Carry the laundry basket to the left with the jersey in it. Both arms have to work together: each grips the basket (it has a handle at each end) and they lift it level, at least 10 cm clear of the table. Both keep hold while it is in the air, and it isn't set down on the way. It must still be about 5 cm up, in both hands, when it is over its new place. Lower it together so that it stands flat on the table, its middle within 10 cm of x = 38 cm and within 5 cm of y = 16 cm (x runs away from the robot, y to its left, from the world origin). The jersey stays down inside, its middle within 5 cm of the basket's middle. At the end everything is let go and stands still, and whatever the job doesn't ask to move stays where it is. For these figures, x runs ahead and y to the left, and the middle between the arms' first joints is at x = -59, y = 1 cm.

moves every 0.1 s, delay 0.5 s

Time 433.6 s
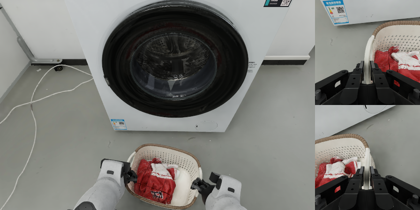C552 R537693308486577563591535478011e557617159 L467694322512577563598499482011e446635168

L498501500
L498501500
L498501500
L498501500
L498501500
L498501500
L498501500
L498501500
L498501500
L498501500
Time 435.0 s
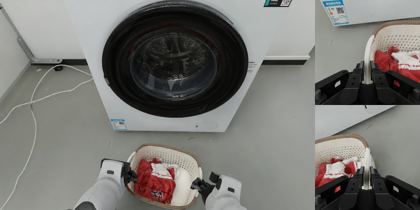C552 R537693308486577563591535478011e557617160 L467694322512577563598500481011e446635168

L498501499
R501495500 L499496500
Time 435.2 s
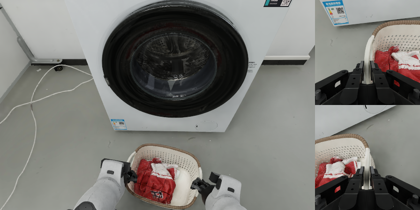C552 R537693308486577563592534479011e557617159 L466694322512576563598500481011e446635168

R500490500 L500491500
R499476500 L499477500
R498462500 L498462500
R494444500 L495445499
R491431499 L491431498
R482426497500499501490 L482427496
R468429495498499503493 L479426494499497497490
R450444493497499504500 L474437492498497496491
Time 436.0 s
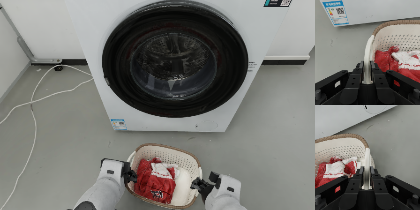C552 R537691309487577563592533479011e556617159 L466692322512576564598500481011e446635168

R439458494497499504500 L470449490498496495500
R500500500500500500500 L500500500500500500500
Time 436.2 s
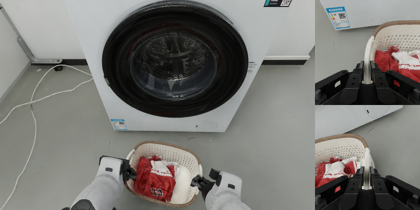C552 R538683310488576564593532480008e556615158 L464686323511576564598503480010e445633168

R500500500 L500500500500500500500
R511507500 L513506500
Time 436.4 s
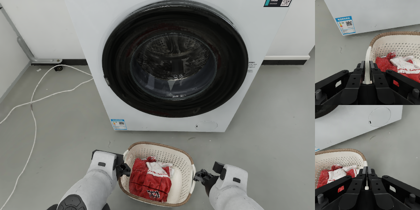C552 R538674311488576564593532481001e556612157 L460678324510576565598504480005e444630167

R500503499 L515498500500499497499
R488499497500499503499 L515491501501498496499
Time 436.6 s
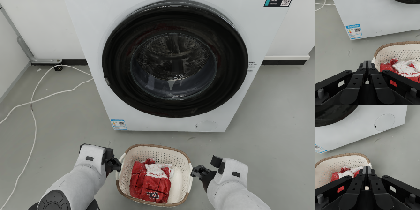C552 R531663311486576564593532482002e554610156 L451666324507575565598506482001e441625166

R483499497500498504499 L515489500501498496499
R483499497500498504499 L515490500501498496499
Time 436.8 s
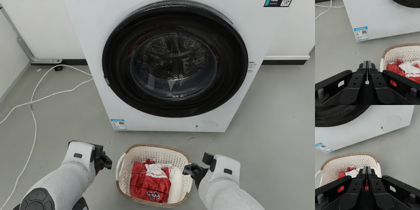C552 R531662311488576564594530482002e554610156 L448667324506576565598509481001e440625166

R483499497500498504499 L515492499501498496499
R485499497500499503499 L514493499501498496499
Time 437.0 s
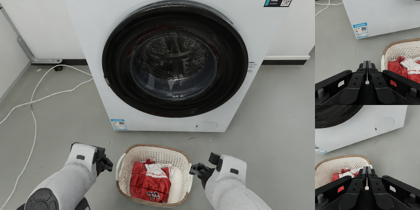C552 R535663311490576564594529481002e554610156 L448669324506576564598510480001e440626166

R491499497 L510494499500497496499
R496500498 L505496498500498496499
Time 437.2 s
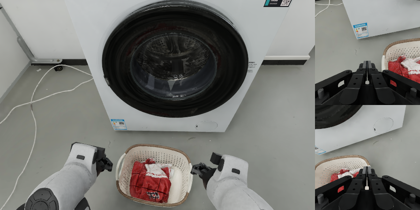C552 R535663312490576564594529481002e555610156 L448668324506576565598510480001e440626166

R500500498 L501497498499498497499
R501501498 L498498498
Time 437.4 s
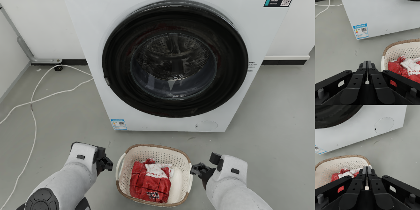C552 R533663311489576564594530481002e554610156 L449668324506576565597510480001e440626166

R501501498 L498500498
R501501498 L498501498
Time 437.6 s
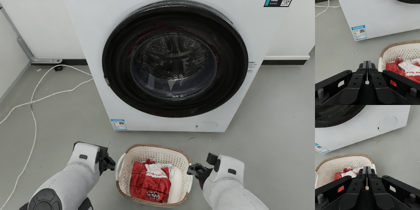C552 R531663311487576564594531482002e554610156 L451667324507575566598508481001e441626166

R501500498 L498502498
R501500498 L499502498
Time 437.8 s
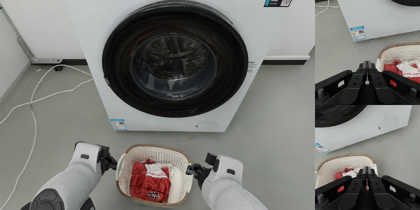C552 R531663311487576564593531482002e554610156 L452666324507575566598507482001e441626166

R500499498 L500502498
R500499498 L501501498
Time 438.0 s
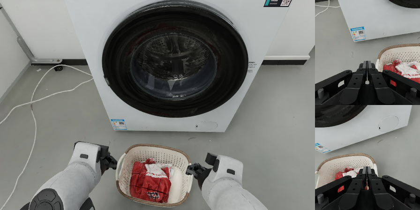C552 R531663311487576564593531482002e554610156 L452666325507575566598506482001e441626166

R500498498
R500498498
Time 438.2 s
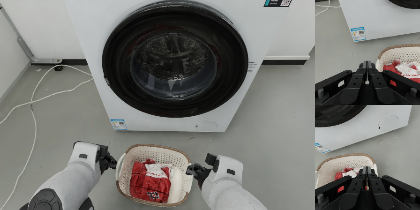C552 R531663311487576564593531482002e554610156 L452666325507575566598506483001e441626166

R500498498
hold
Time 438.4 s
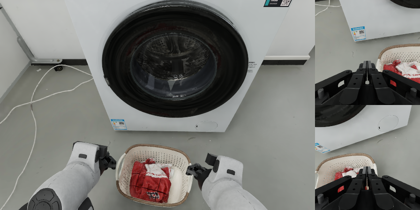C552 R531663311487576564593531482002e554610156 L451666324507575566598506483001e441626166

hold
hold
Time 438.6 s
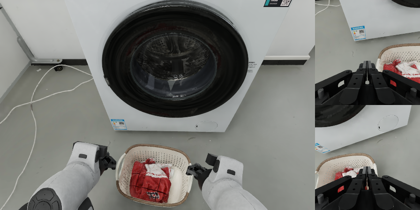C552 R531663311487576564593532482002e554610156 L451666324507575565598506483001e441625166

hold
hold
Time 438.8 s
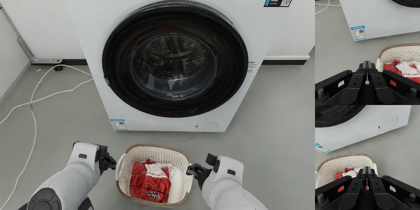C552 R531663311487576564593532482002e554610156 L451666324507575565598506483001e441625166

hold
hold
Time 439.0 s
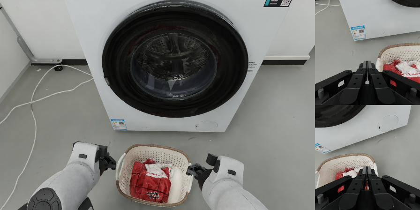C552 R531663311487576564593532482002e554609156 L451666324507576565598506483001e441625166

hold
R499509502500499498540 L508503500501500500540
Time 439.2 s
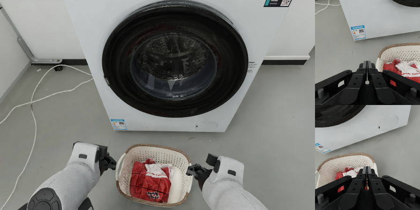C552 R531663310487576564593532482002e554609156 L451666324507576565598506483001e441625166

R498518502500499496540 L517507500501500499540
R497536503500498492540 L519524500501499497540
R495550505501498489540 L518539501502498496540
R495561507502497487529 L511552502502497495529
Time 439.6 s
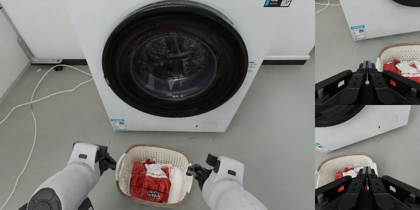C552 R531663310487576564593532482002e554609156 L451666324507576565598506483001e441625166

R495566509503497487517 L504561503503497496518
R497560509503498490505 L500556505503497497507
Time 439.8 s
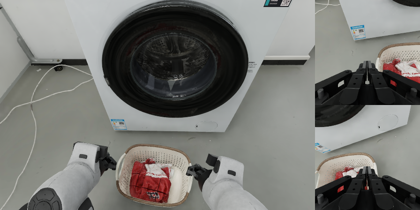C552 R531664310487576563593531482015e554609156 L453667324508576565598506482014e442625166

R499551509503499492500 L499549506503498497500
R500534509503499494500 L499533507503498498500
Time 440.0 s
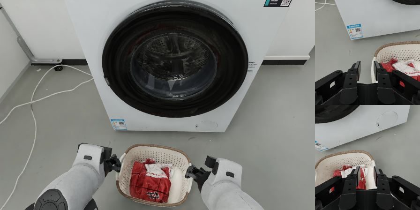C552 R531669309489578562594528482039e553610156 L456671323509576564598504482037e442625166

R500521510503499496500 L499520507503499498500
R498509510503499496500 L499508508503499499500
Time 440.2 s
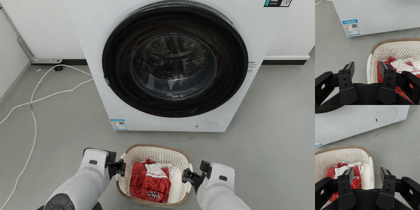C552 R530676309491578562595525483053e552613157 L457677323510576564598503482051e443626166

R498503510503499497500 L499502508503499499500
R498501511503499497500 L499499509504499499500
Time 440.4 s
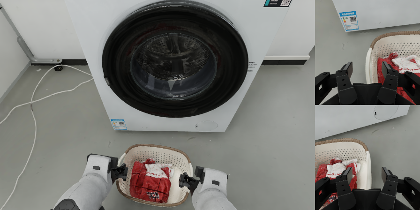C552 R530688309494578562596521483055e550617159 L458688322510576564599501483055e443629167

R498502510503499497500 L499500509504499499500
R498502510503499497500 L499500509503499499500
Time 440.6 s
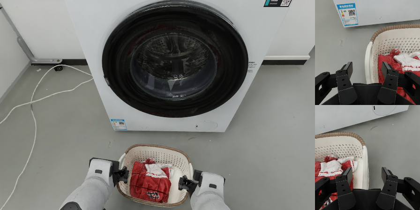C552 R530692309495578562597520483055e550619159 L457693322510576564599501483055e443631167

R498502510503499497500 L499500508503499499500
R498502510503500498460 L499500508503499499460
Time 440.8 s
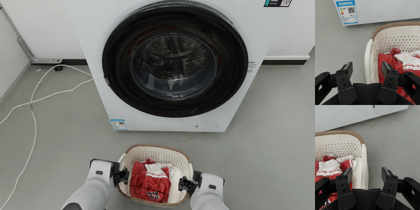C552 R530693309495578562597520484055e550620160 L458693322510576564599501483055e443632168

R498500510503500498460 L500499507503499499460
R498497508503500499460 L500496506503499499460
R499494506502500500461 L500495504502500499460
